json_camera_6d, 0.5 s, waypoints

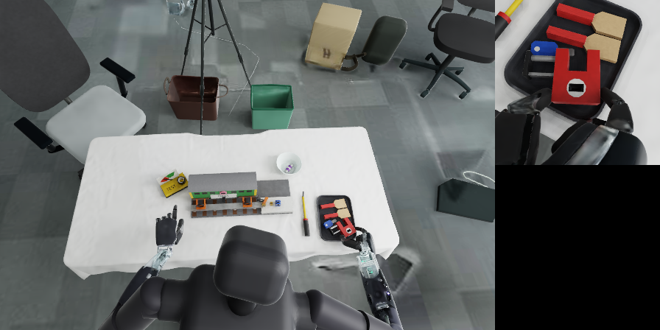R 425 280 1168, -30 -12 94, 88 -42 23, 55, tips 18 4 126, 21 86 147, 6 39 86, -11 34 83, -29 33 81. L -268 184 1066, -8 -49 87, -15 -86 -50, 56, tips -35 -3 127, -37 80 145, -11 34 85, 6 36 82, 22 39 80. Camera 1197, 2 -46 -89
{"right": {"position": [0.425, 0.280, 1.168], "rotation": [-0.367, -0.900, -0.236, 0.879, -0.418, 0.228], "gripper": 0.055, "thumb": [0.018, 0.004, 0.126], "index": [0.021, 0.086, 0.147], "middle": [0.006, 0.039, 0.086], "ring": [-0.011, 0.034, 0.083], "little": [-0.029, 0.033, 0.081]}, "left": {"position": [-0.268, 0.184, 1.066], "rotation": [-0.986, 0.167, 0.006, -0.148, -0.856, -0.496], "gripper": 0.056, "thumb": [-0.035, -0.003, 0.127], "index": [-0.037, 0.080, 0.145], "middle": [-0.011, 0.034, 0.085], "ring": [0.006, 0.036, 0.082], "little": [0.022, 0.039, 0.080]}}

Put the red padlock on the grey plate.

{"right": {"position": [0.425, 0.285, 1.179], "rotation": [-0.382, -0.891, -0.245, 0.869, -0.436, 0.235], "gripper": 0.009, "thumb": [0.018, 0.004, 0.126], "index": [0.021, 0.086, 0.147], "middle": [0.006, 0.039, 0.086], "ring": [-0.011, 0.034, 0.083], "little": [-0.029, 0.033, 0.081]}, "left": {"position": [-0.268, 0.184, 1.066], "rotation": [-0.986, 0.165, 0.006, -0.146, -0.856, -0.496], "gripper": 0.060, "thumb": [-0.035, -0.003, 0.127], "index": [-0.036, 0.080, 0.145], "middle": [-0.011, 0.034, 0.085], "ring": [0.006, 0.036, 0.082], "little": [0.022, 0.039, 0.080]}}
